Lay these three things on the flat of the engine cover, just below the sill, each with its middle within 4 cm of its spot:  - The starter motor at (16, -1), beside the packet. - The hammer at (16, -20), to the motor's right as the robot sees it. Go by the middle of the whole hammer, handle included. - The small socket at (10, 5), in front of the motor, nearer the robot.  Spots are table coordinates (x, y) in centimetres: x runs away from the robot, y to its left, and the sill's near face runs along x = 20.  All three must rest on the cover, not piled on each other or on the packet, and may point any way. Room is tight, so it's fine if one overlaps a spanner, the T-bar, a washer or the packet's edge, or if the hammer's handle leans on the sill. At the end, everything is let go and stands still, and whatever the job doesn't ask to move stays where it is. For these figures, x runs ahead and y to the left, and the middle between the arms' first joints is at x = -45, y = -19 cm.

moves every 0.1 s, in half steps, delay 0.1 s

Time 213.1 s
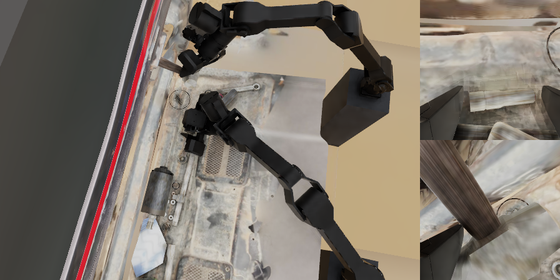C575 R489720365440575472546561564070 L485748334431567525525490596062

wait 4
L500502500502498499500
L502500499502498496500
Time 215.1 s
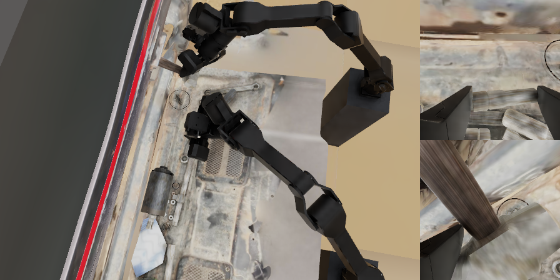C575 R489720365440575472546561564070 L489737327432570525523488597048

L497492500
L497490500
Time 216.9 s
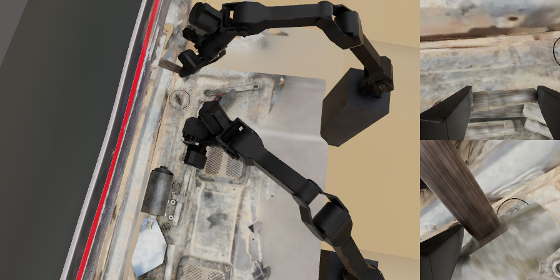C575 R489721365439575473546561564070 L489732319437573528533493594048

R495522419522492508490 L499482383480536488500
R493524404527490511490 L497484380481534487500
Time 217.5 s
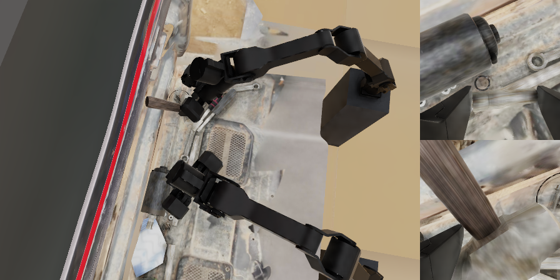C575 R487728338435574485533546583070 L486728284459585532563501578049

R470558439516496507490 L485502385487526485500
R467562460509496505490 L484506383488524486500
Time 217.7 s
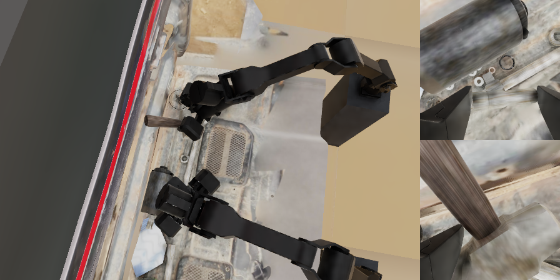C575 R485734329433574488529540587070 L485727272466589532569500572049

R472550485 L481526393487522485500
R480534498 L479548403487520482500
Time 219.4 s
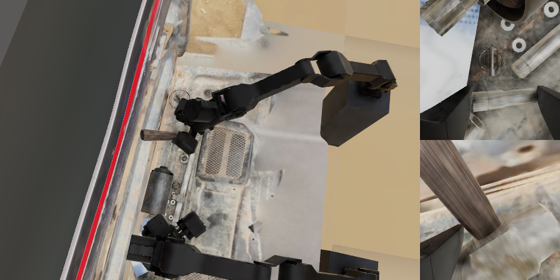C575 R480743324431571488526539588069 L479746250488595527580493560049

R501514502 L497518503
R503516503 L497520503
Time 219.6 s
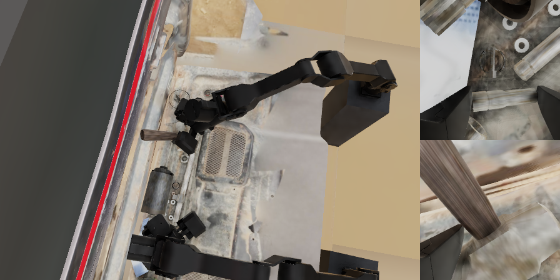C575 R480743324431571488525540588069 L479747250488595527580493560049

R501514502 L498514501
R501514502 L501508502
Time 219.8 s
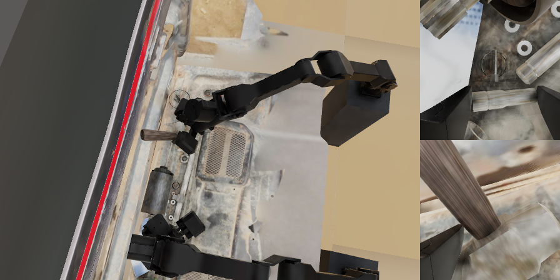C575 R480743324430571488525540588069 L478748251487595528580494559049

R501514504 L503506500
R501514502 L502506499
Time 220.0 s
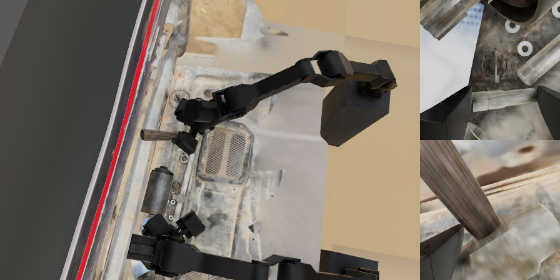C575 R480743324430571488525540588069 L478748251487595528580494559049

R503514503 L503506500
R503512503 L503506500
R503514503 L503504500
R503514503 L501504502
R503512503 L501504502
R503516503
R501512502
R503514503
R503514503
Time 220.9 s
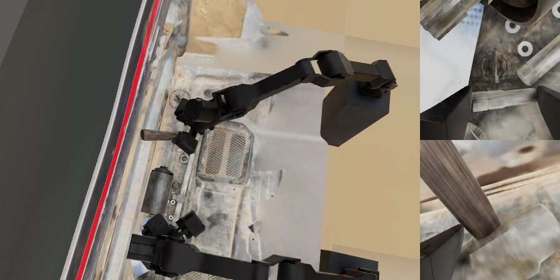C575 R480743324430571488525540588069 L478748251487595528580494559049

R503510503500500497517 L500502500500500497514
R500508503500500497517 L500502500500500497510
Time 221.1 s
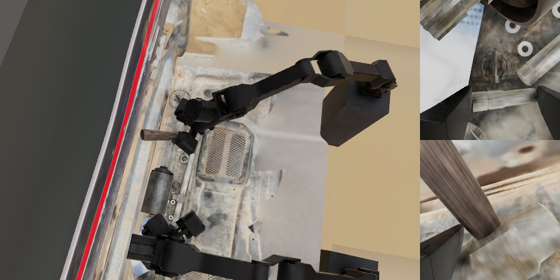C575 R480743324430571488525540588070 L478748251487595528580494559050

R519488507502500499515 L504480492500500500506
R541470505 L510460487
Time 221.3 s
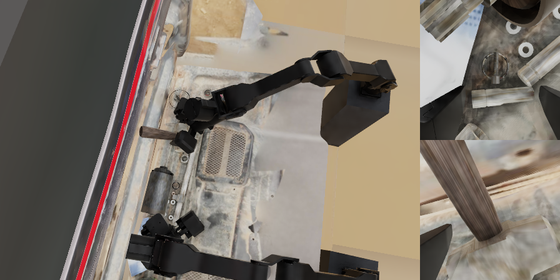C575 R480742325430571488526540588087 L478748251487595528580493559059

R554460512505498496500 L515436480502492506500
R557454515509494495500 L522420474503484510500
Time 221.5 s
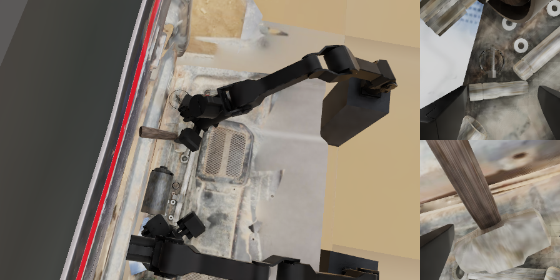C575 R484737325430570488525540588084 L480745250489596527580492560057

R561436527520484496500 L525412471507474518500
R563424536530476498500 L533410470511468519500
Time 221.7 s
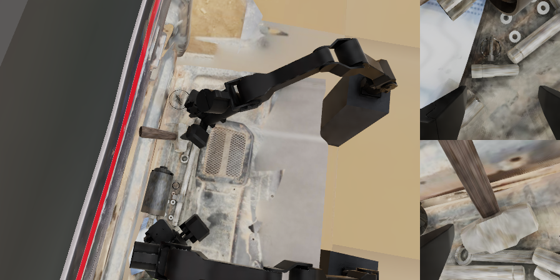C575 R490731327431571488523537590084 L482737247484595528576494565057

R552434532529478497500 L529424476510472518500
R540450524523482496500 L522440479507478515500
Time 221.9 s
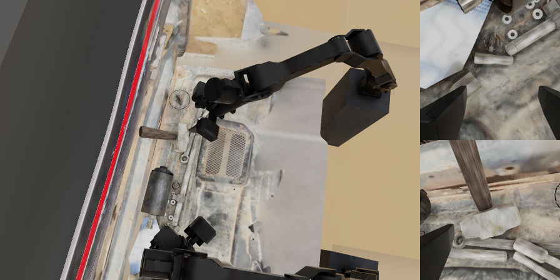C575 R495722331431572489514528595084 L485729244475593528568496573057

R525480511513492497500 L509464492503488510500
R511502504 L502484496501496504500
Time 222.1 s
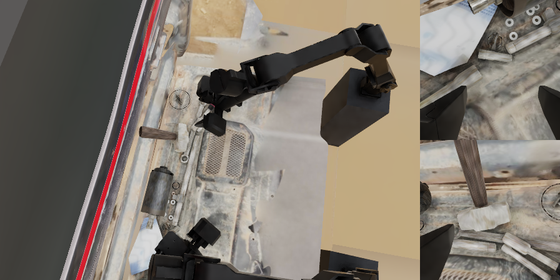C575 R498716333432573490509522597084 L487725243469591528564498577057

R501512502 L499492498
R502512499 L499490498
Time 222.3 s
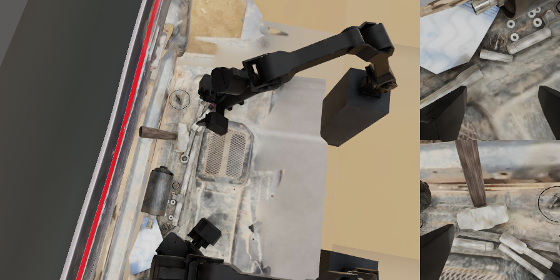C575 R499716333432573491509520597084 L488724242469591528563498578057

R503510500 L497490500
R503510500 L497492500
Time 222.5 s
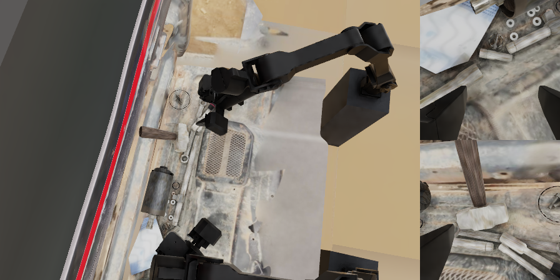C575 R499716333432573491509520598084 L488724242469591528563498578057

R501506502 L497492500
R500504500
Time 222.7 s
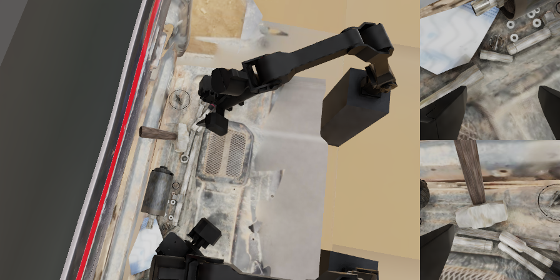C575 R499717333433573491509520598084 L487723242468591528563498578057

hold
hold
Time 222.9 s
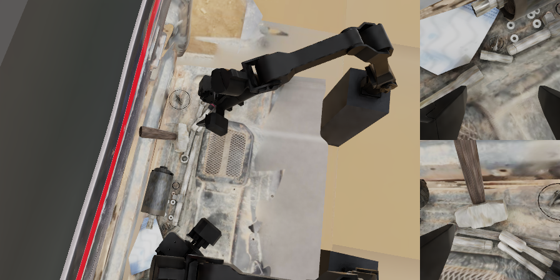C575 R499717333433573491509520598084 L487723242468591528563498578057

hold
hold
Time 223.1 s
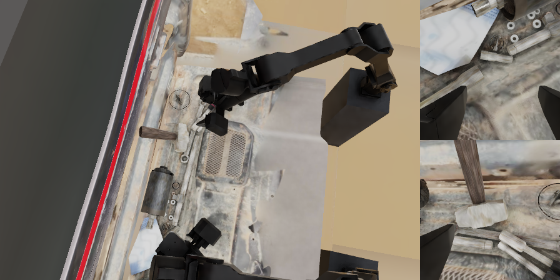C575 R499717333433573491509520598084 L487723242468590528563498578057

hold
hold
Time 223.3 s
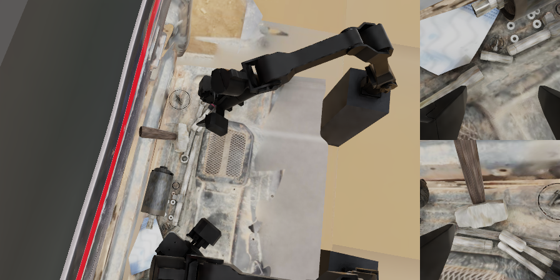C575 R499717333433573491509520598084 L487723242468590528563498578057

hold
hold
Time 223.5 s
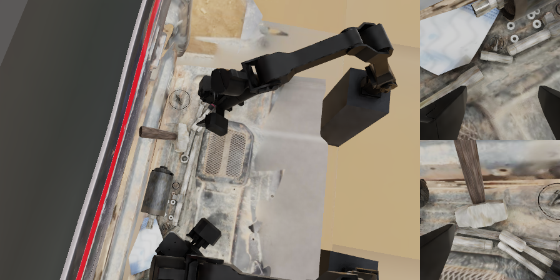C575 R499717333433574491509520598084 L487723242468590528563498578057

hold
hold
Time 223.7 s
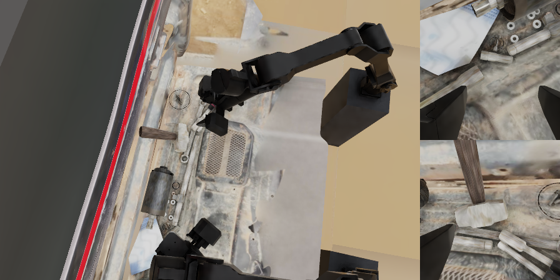C575 R499717333433574491509520598084 L487723242468590528563498578057

hold
hold
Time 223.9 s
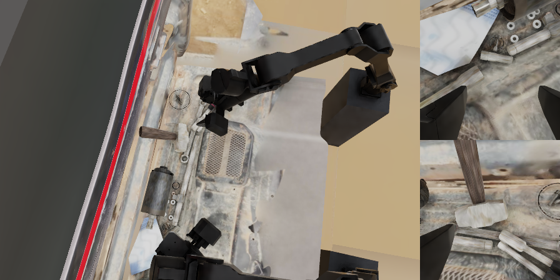C575 R499717333433574491509520598084 L487723242468590528563498578057

done
